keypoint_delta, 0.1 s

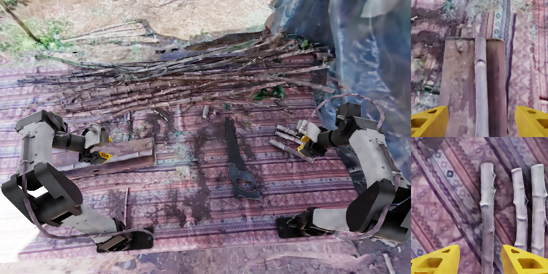R 367 758 305, -38 90 20, 48 0 88, 34. L -353 731 279, 66 75 12, 20 -2 -98, 55. Camera 872, 0 91 41, 100 0 0

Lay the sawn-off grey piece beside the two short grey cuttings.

done
